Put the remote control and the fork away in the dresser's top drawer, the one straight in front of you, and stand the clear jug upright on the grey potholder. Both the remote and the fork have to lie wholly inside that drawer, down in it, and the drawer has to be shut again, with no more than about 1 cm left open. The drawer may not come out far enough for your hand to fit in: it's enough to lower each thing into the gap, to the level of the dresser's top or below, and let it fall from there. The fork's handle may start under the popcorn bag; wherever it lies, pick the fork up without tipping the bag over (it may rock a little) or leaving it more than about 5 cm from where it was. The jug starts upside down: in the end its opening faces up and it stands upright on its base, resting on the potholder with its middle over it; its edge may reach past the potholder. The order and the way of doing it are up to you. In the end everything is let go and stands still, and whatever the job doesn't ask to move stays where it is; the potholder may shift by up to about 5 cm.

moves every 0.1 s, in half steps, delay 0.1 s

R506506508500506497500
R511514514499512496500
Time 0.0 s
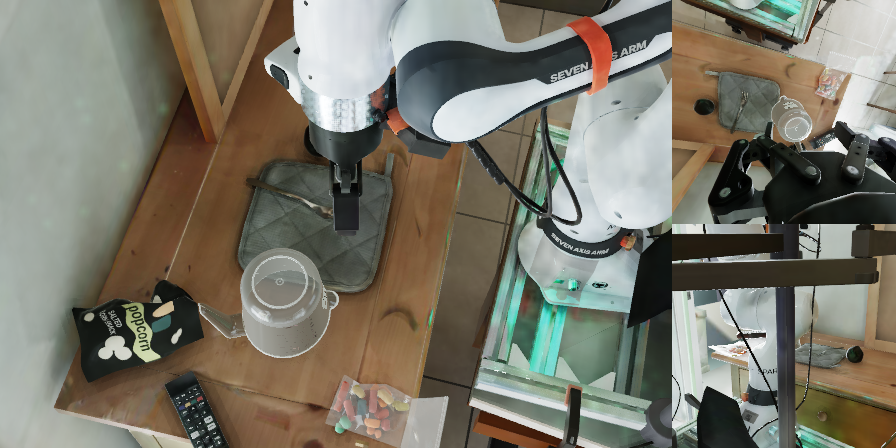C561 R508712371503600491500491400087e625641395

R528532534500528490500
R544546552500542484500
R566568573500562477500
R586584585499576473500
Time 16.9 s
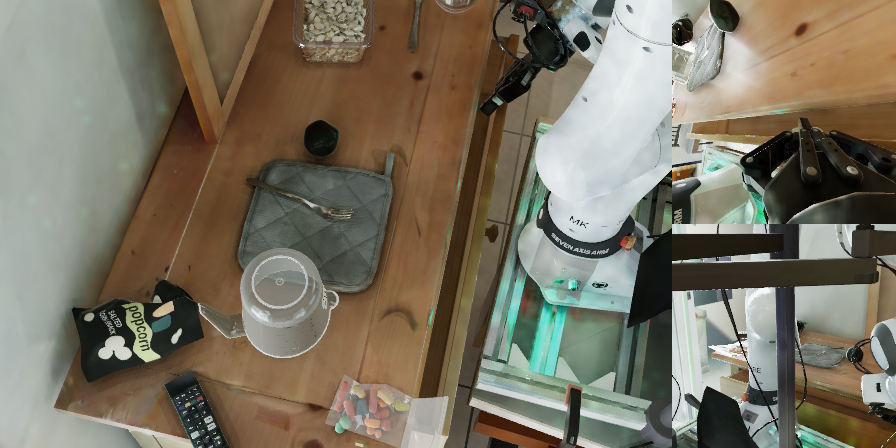C561 R568792464436567462515559579000e594642432

R496524495503492500500
R499516498504492502500
R500512500504494502500
R512512498504494502500
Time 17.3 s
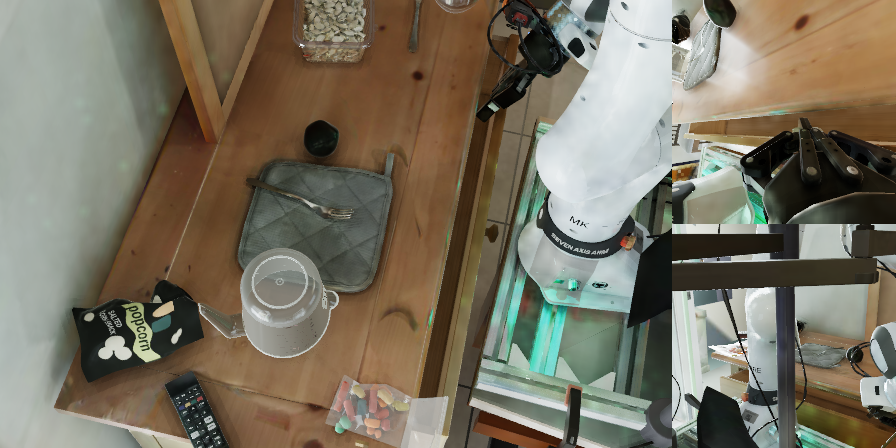C561 R567794464437567462515559579000e592643435

R523512494504494502500
R534510491
R542508489
R551506487e501506514
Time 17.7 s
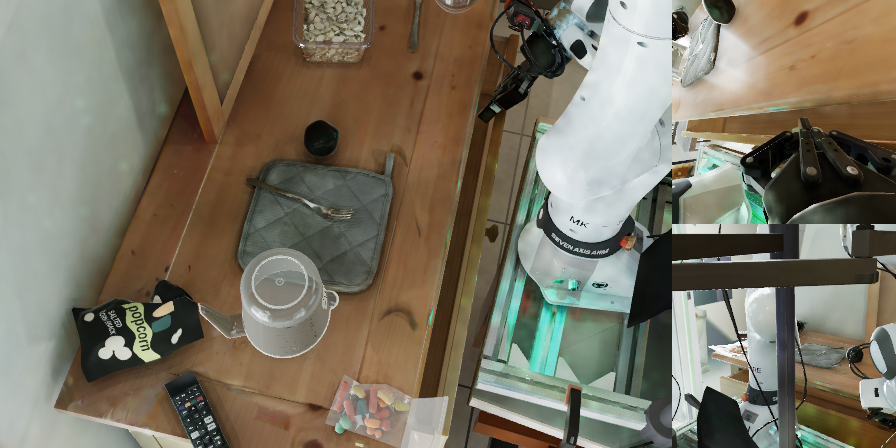C561 R569795464437568462514558580000e592644435

R553504483e504506512
R551504480498494501500
R552506476497492500500
R542506476497492500500
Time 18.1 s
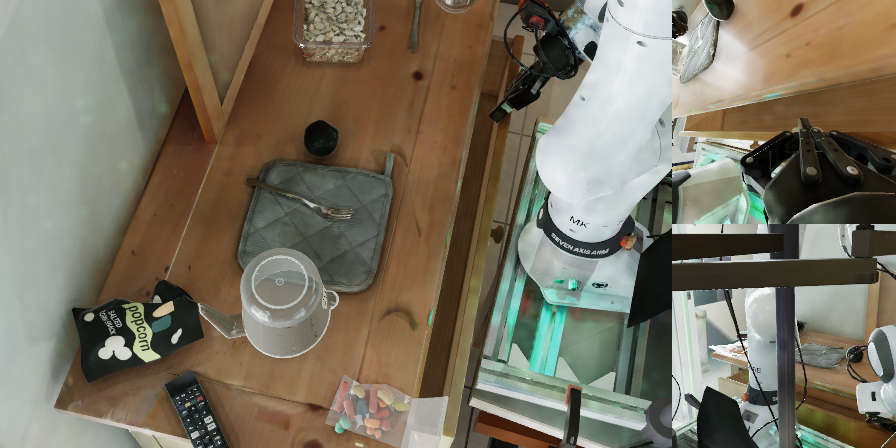C561 R574795464436568464515557581000e593644435

R534506478497492500500
R526506482498492501500
R523506481498492501500
R523506481497492500500
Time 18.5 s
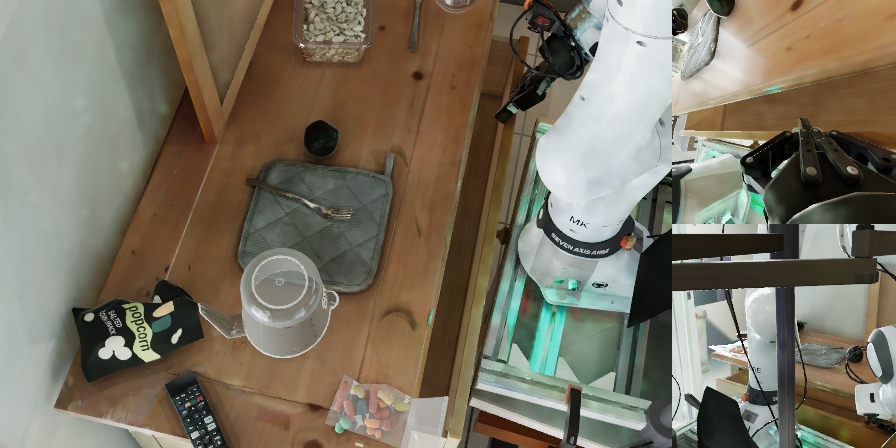C561 R575795463436568464515557581000e593644435

R523506481497492500500
R523508481497494500500
R522508482497494500500
R523508484497494500500
R523508484497494500500
R522492492497494500500
R521476501496494498500
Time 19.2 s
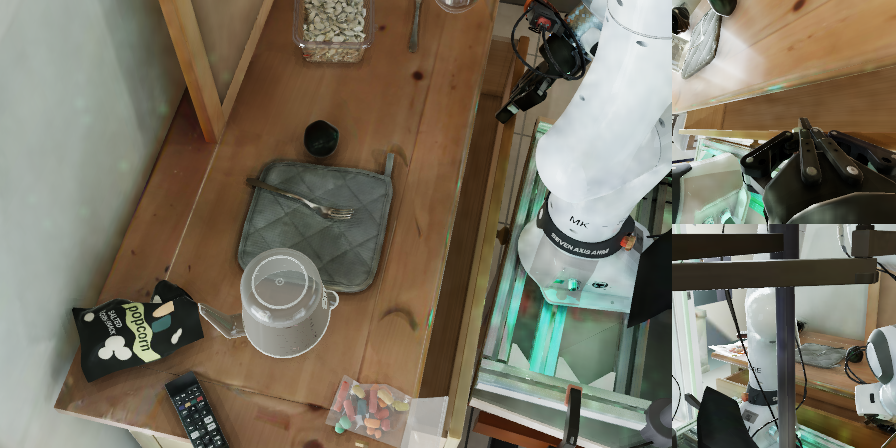C561 R576794463436568463513557581000e594644435

R519454508497492500500
R511436514500492503500
R497418493505474516500
R487408467510456528500
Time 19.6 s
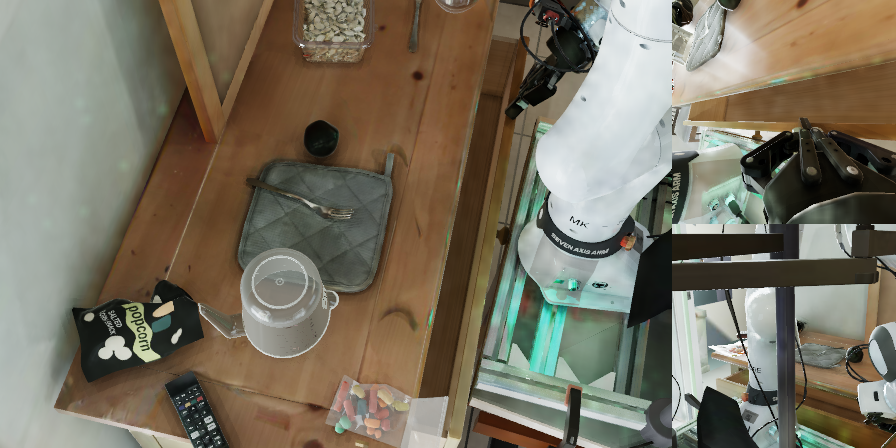C561 R579791464439568460509557582000e595643433

R481410438513440538500
R482414420516430546500
R477422411517424550500
R472428404517422553500
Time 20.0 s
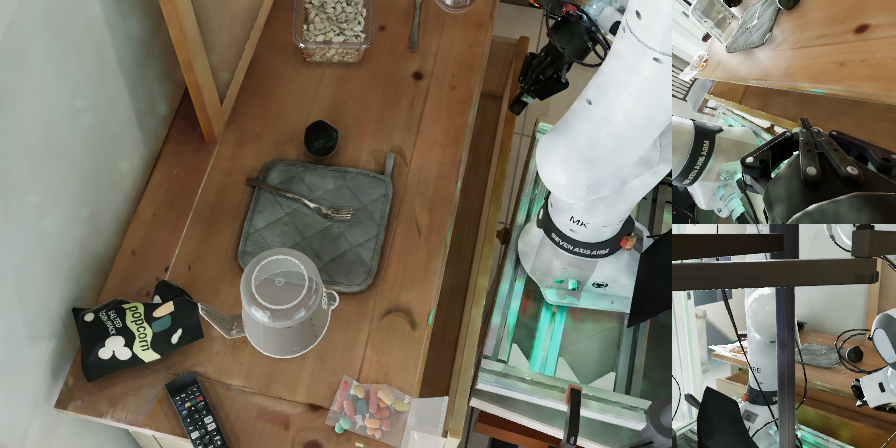C561 R578780456442561446475550583000e600640426

R462434405515420554500
R455438405514420556500
R447442409513418554500
R444444411513418554500
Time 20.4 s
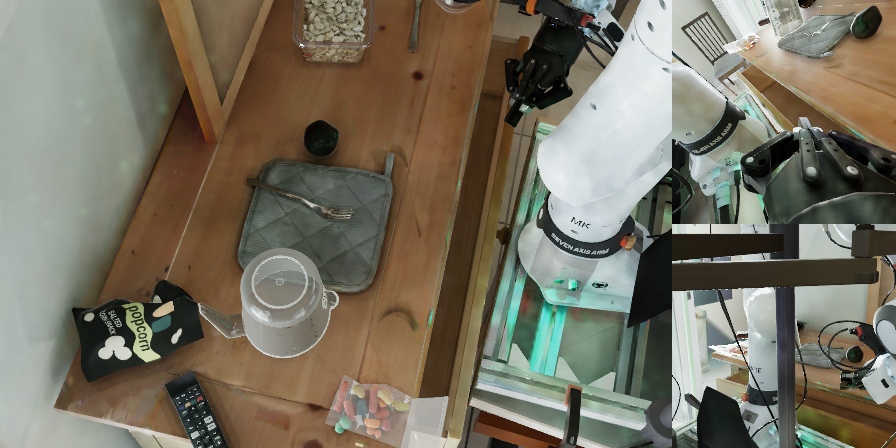C561 R573771443451551429434532568000e600639421

R440446415510416554500
R436446418510416554500
R435448419510416554500
R433448423511416552500
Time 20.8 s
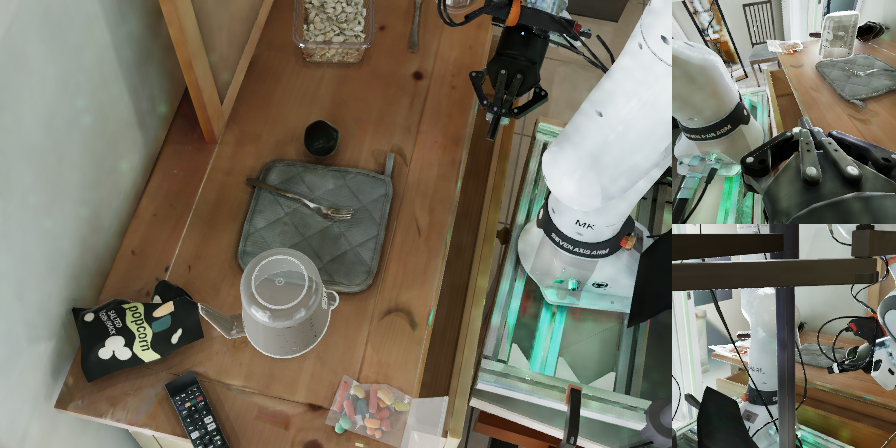C561 R563765431471545416407506535000e598638419

R430448425510418551500
R424446428509418552500
R418444430509420552500
R414442431510420554500
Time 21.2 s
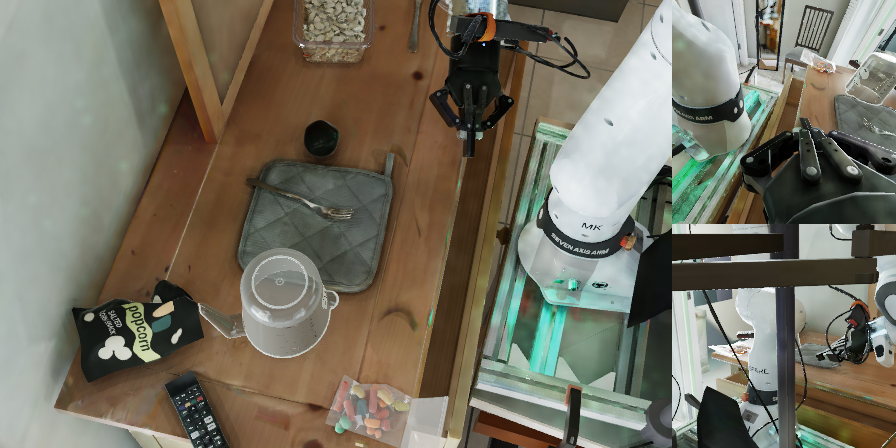C561 R553760420497547412402481493000e595637414

R411442428507420553540
R411440425507420553540
R412440422507420553540
R412438419507420553540
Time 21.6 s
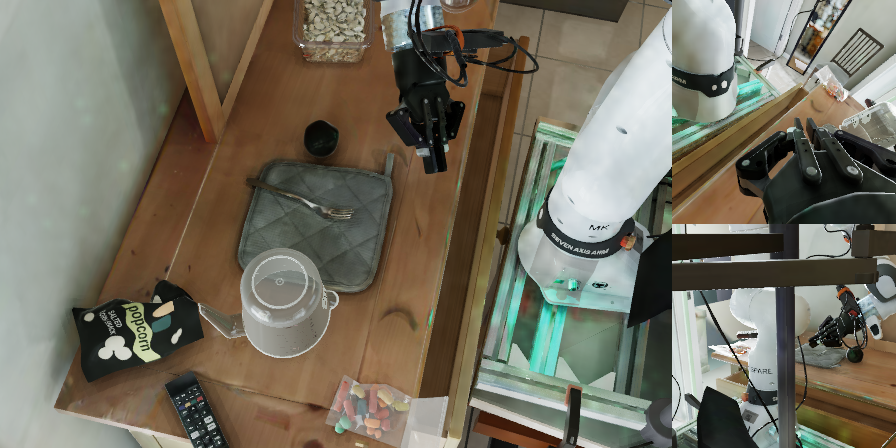C561 R540755409520554418422459453018e594637409

R411438418507420553540
R410440416507420553536
R408442415504420553527
R407448413504422553517
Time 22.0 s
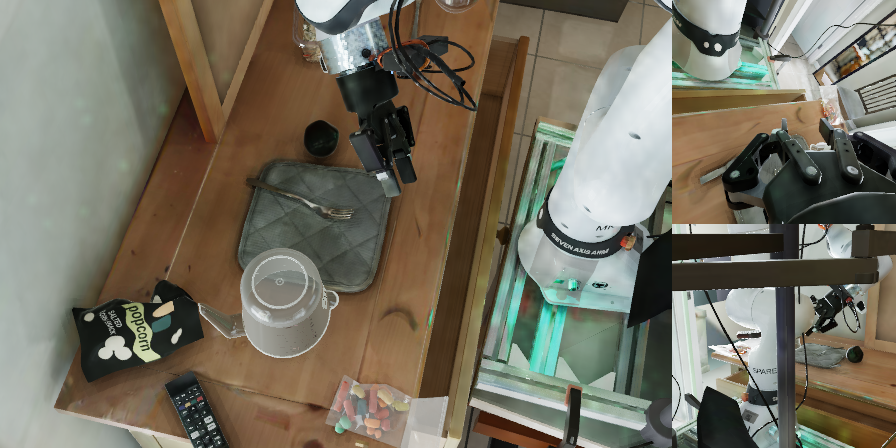C561 R525746395537567435466445424060e594636404

R404454413504422553508
R404458413504420553500
R403462414504418553500
R400468416504416550500
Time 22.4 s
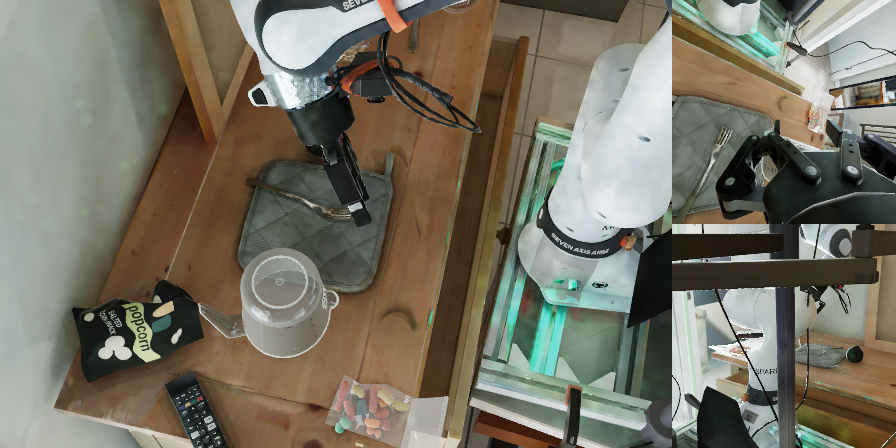C561 R513740382539577450507443418068e593636402

R395478417503414549500
R392486417502414547500
R390498417502412544500
R387504416501412543500
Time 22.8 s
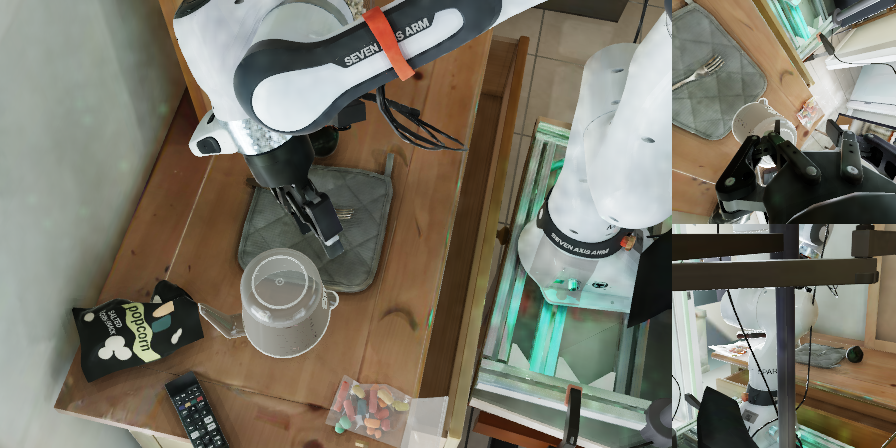C561 R500736369534588467554453430068e589637399

R384516416500412541500
R383524415499410540500
R383538415499410537500
R386548412498408535500
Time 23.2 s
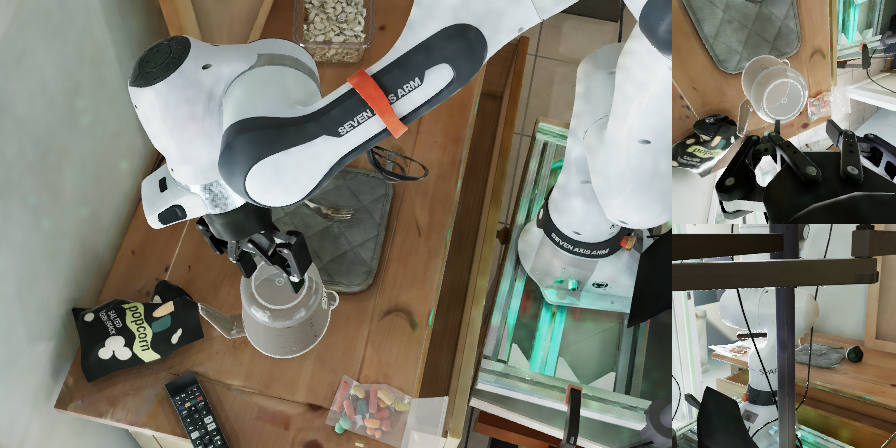C561 R485738357525595481587470462068e579638396

R389562410498408532500
R394572406497408531500
R402578404497410528500
R411580405496412527500
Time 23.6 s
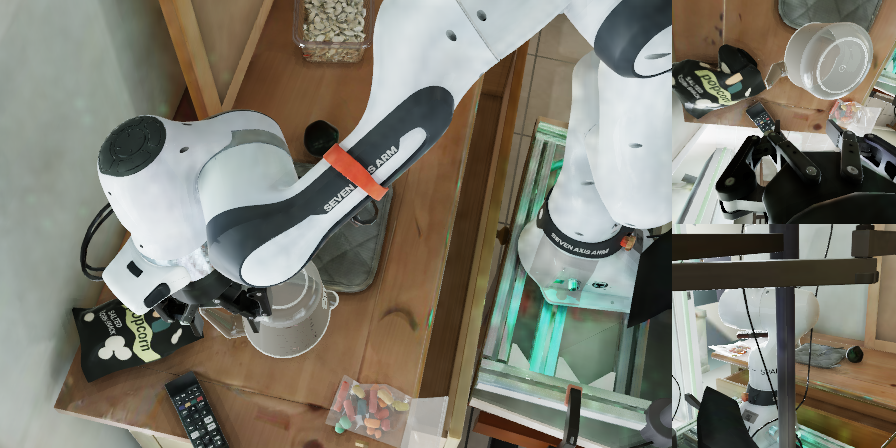C561 R470747344514599490599487505068e567642392

R426568418498426522500
R441554432498440517500
R457532453499460511500
R467516468499472508500
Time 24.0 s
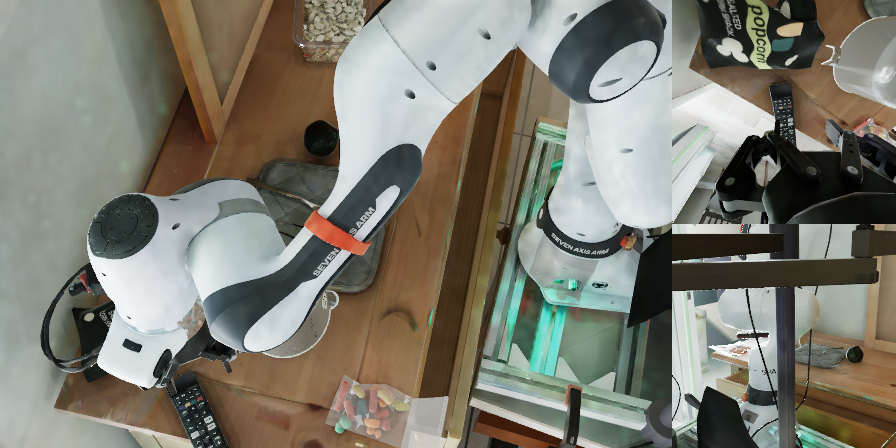C561 R461759332506600493591497542068e557648389

R475502479498482507500
R483496485498488504500
R487496487500492503500
R488496489500494503500
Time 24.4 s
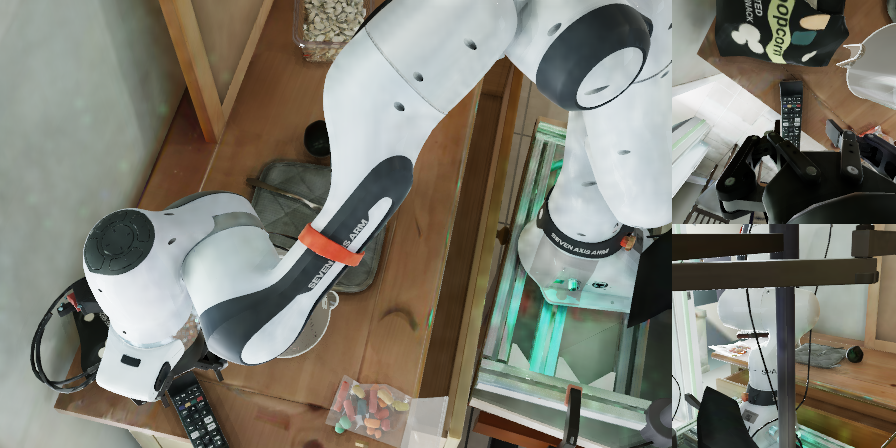C561 R460759331505600493589499546068e555649388

R490498490
R491498489
R492500491
R494500492
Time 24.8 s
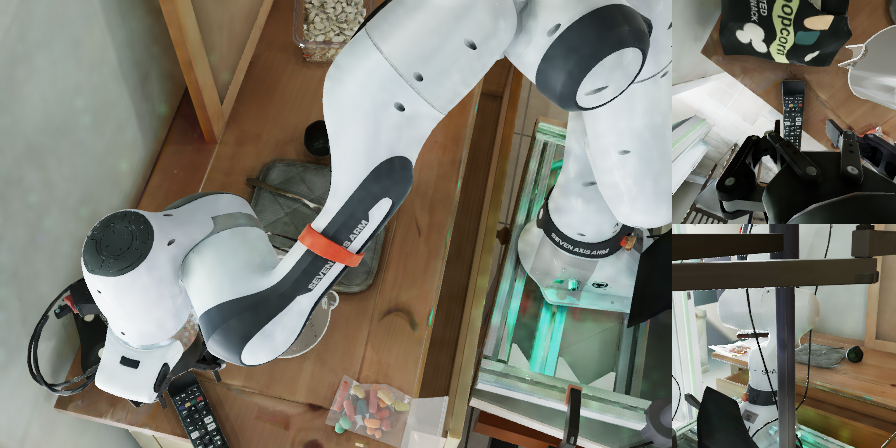C561 R459759330504600493588500547068e554650388

R495502497
hold
hold
hold
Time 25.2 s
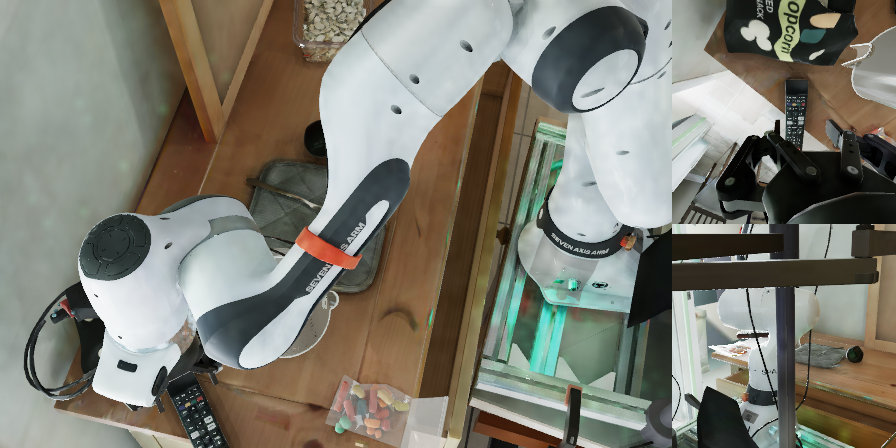C561 R458759329504600493588500548068e553650388

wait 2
R498512507
R494528512
R490552516
R489572522
R492580519
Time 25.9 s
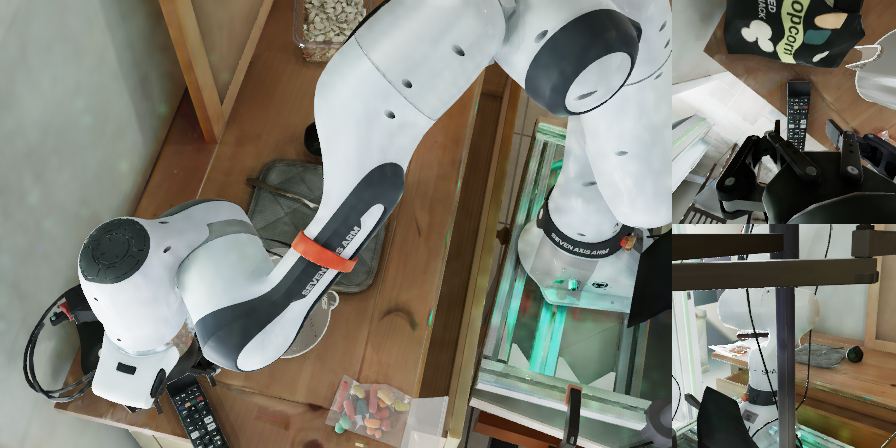C561 R457763330504600493587500548068e552651388

R497580515
R503568510
R506554508
R508540507
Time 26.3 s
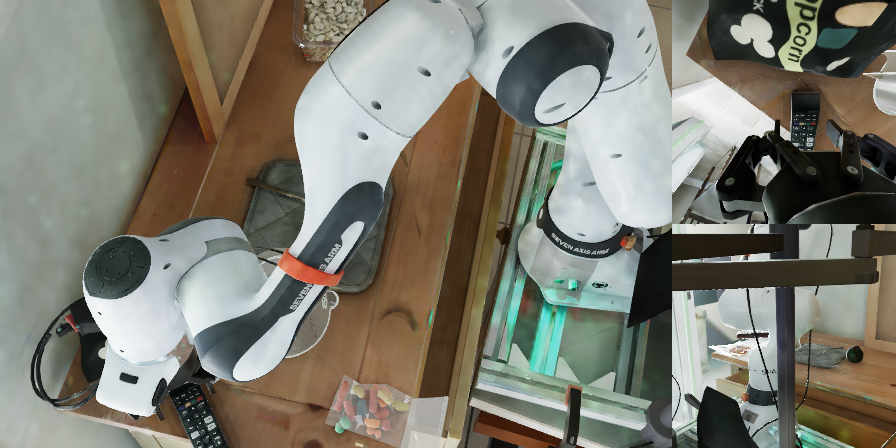C561 R455774331504600492587500549068e547655387

R508532507
R509520508
R509512508
R508506509
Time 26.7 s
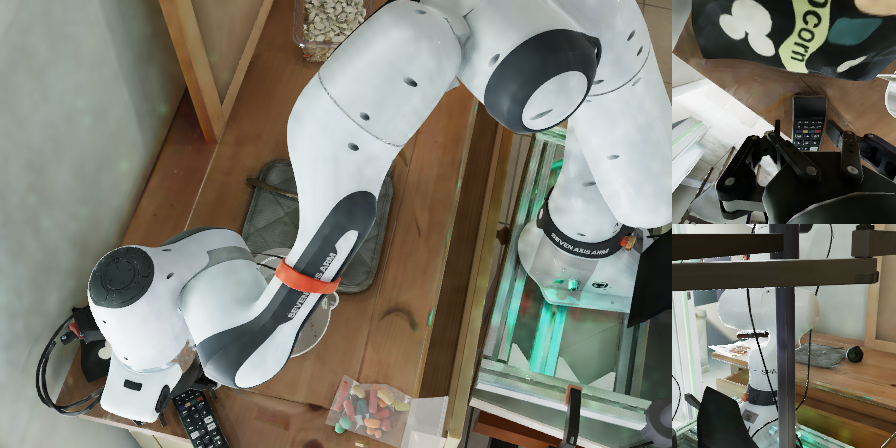C561 R455779330504600492587500549068e545657387

R508504509
R508502509
R508502509
R508500507
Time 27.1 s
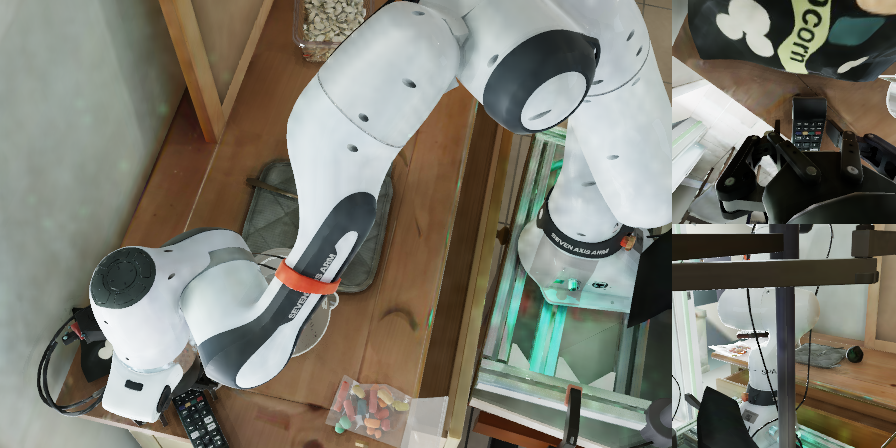C561 R456780331504600492587500549068e544657387

R507496505
R505494503
R504492502
R504494502
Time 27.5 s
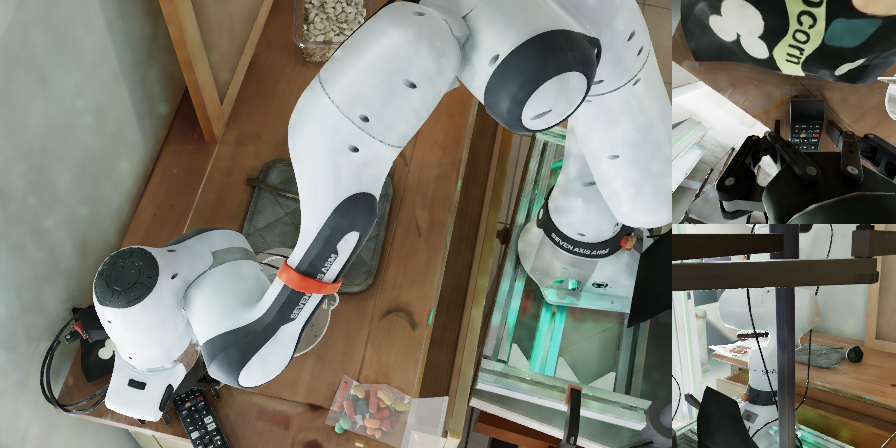C561 R456780331504600492587500549068e545657387

R503496500
hold
hold
hold
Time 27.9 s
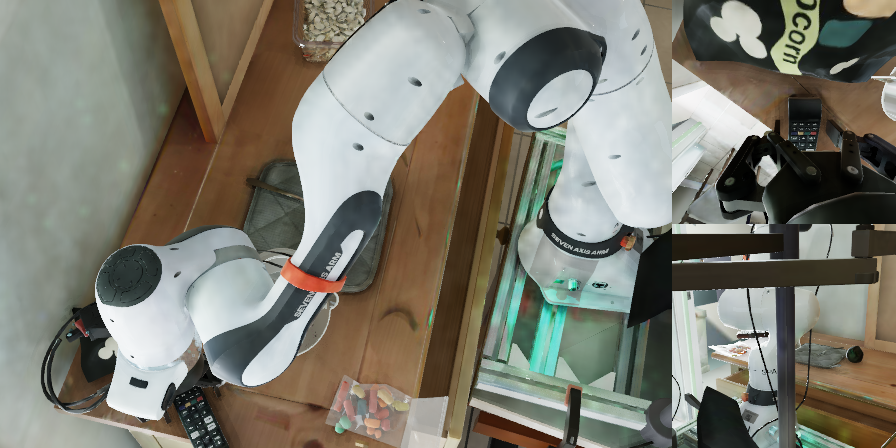C561 R457779332504600493587500549068e546656387

hold
hold
R499502498499500498460
R499502498499500498460
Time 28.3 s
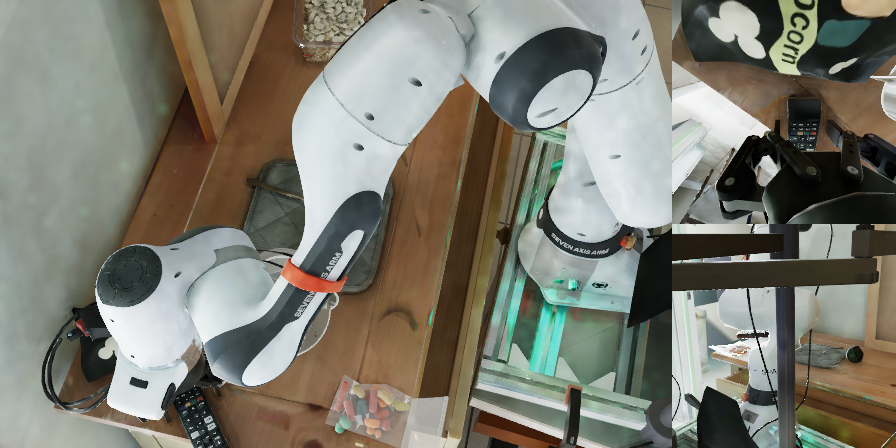C561 R457779332504600493588500548064e546656387

R499502498499500498460
R499502498499500498460
R499502498499500498460
R499502498499500498460
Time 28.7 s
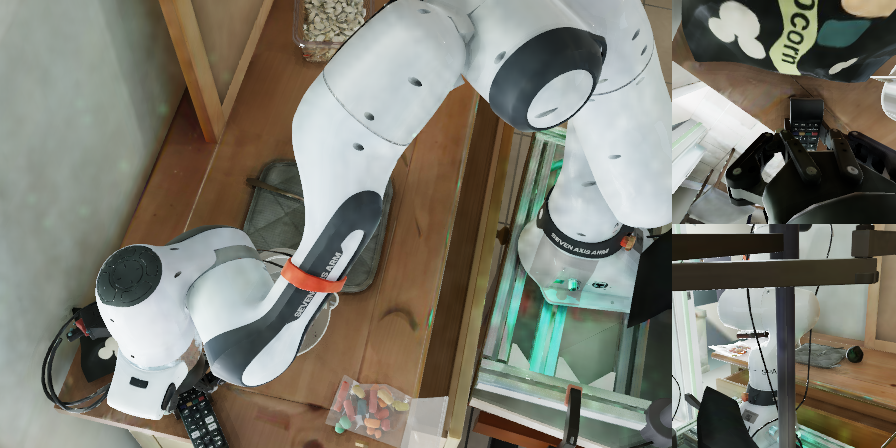C561 R457779332504600493588500548042e546656387

R499502498499500498460
R499502498499500498460
hold
hold
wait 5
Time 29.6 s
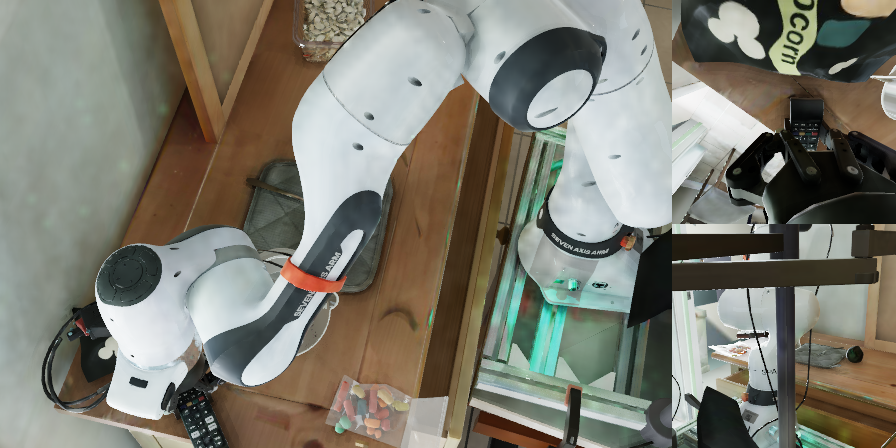C561 R457779332504600492588500548042e546656387

hold
R501486492
R506472485
R507446484502500499490
R509420482
R522400492516522497490
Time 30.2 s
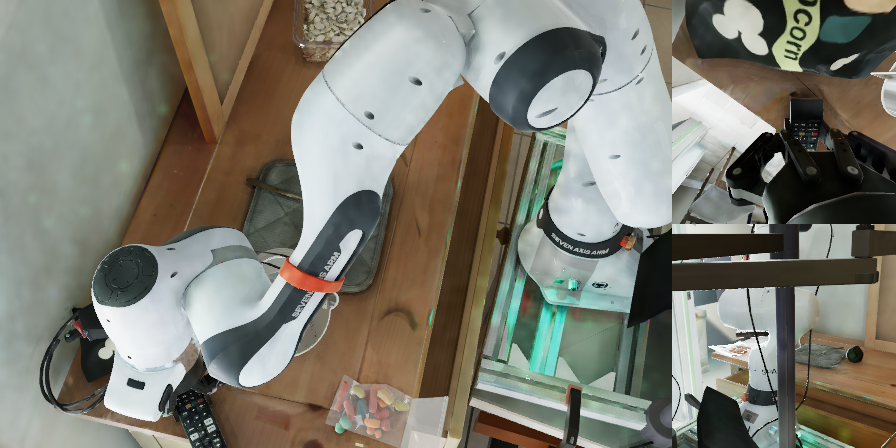C561 R456777330505600492588500548042e546656387

R537388501527542496490
R558374512542558497490
R570366526551566500490
R588362542554568503490
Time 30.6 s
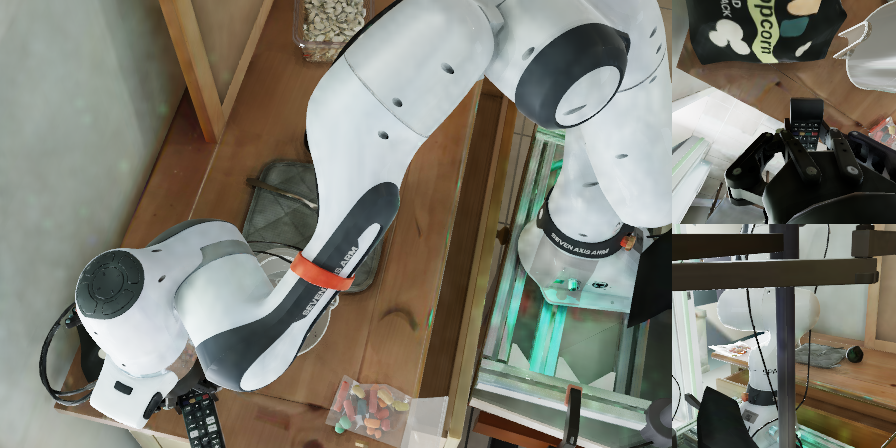C561 R462764329509600502595490530042e551653385

R598360558552568507490
R612372572549562510490
R622384582548558512490
R636412593547550516490
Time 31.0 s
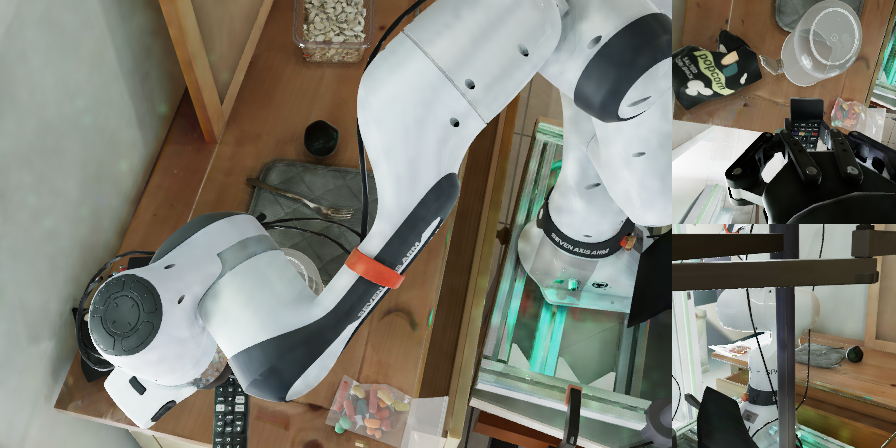C561 R476746334515596522599486495042e562647384

R648438602546544519490
R656470608546534522490
R660492613544526526490
R661512612541516529490
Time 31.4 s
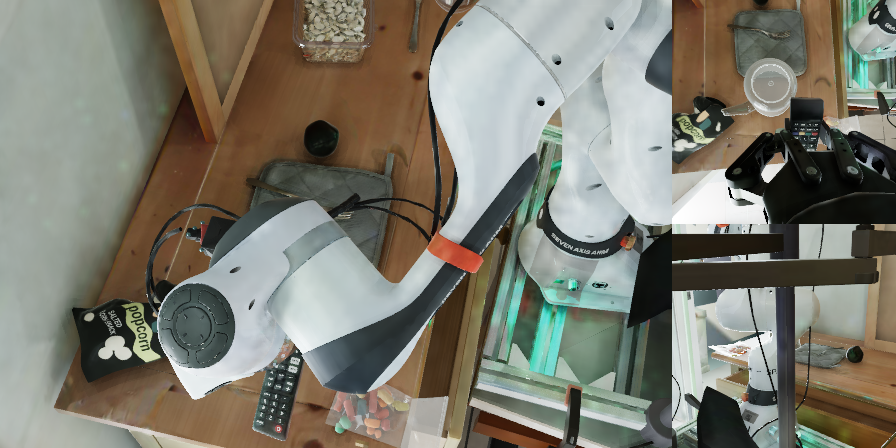C561 R496738345518591539596493472042e575641386

R663522610538508528490
R662526609534500529490
R656530605529496530490
R654528602524492530490
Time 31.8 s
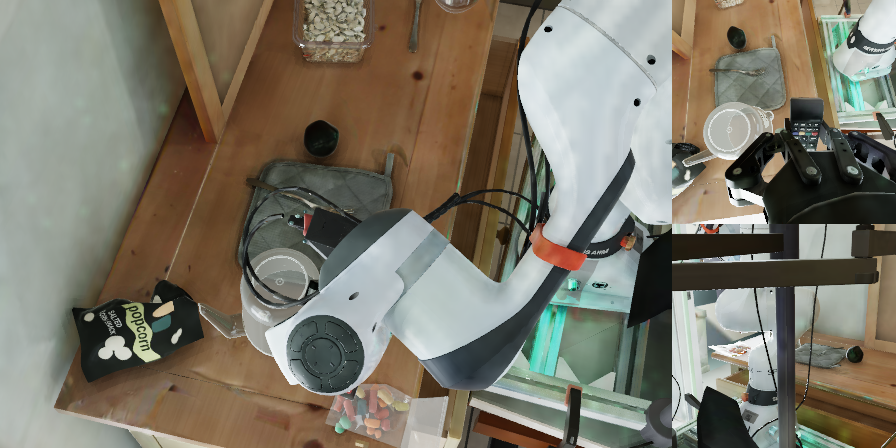C561 R520742356515583554594505467042e592637391

R650526600518488529490
R647522597512488524490
R648520594508488519490
R627516585504490517490
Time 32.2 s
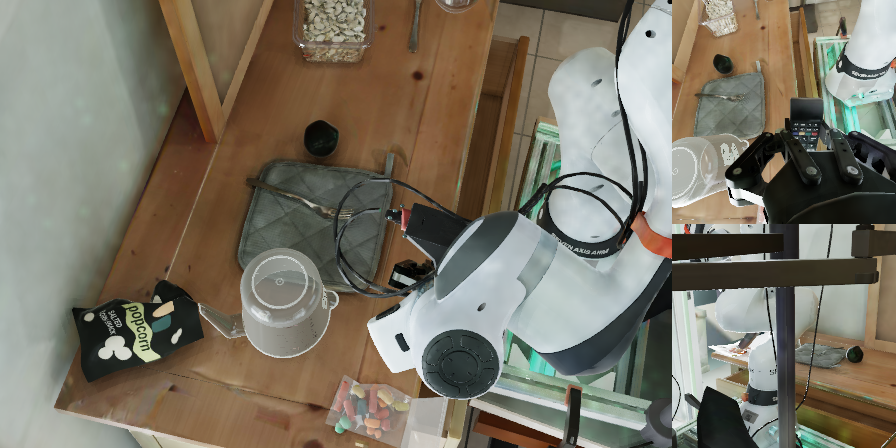C561 R543747367507577564596513474042e611638399

R608512580501492514490
R573506565500494513490
R546502551500498513490
R522500537500498510490
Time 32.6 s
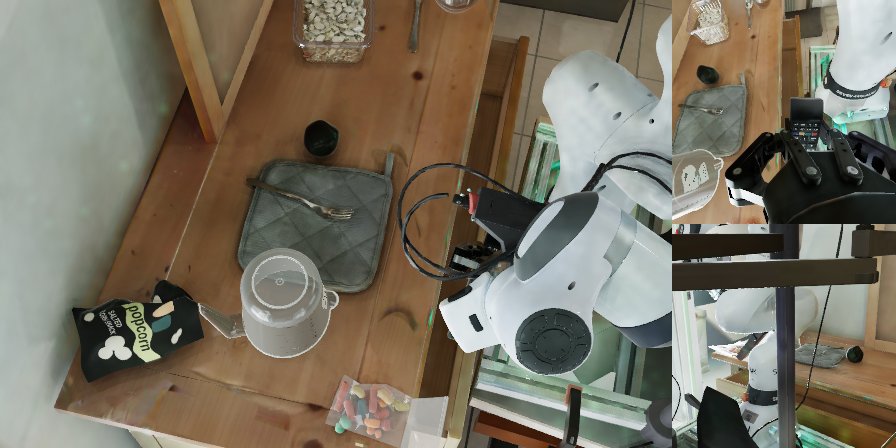C561 R559749375502576565596515479042e626642411

R511498527499500508490
R506498521499500506490
R504498517
R503498516
